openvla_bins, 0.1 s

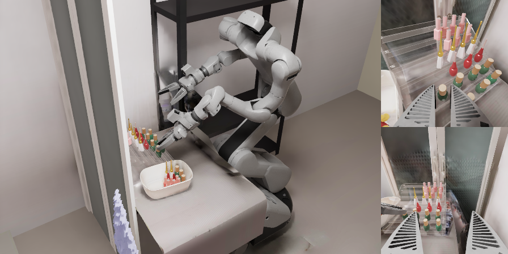R -131 -156 2085, -79 57 -22, -53 -46 71, 119. L -151 90 1930, -71 58 40, 1 -57 82, 34. Camera 1272, 0 -83 -56

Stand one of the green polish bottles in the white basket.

128 128 128 128 128 128 253 126 129 129 128 128 128 69
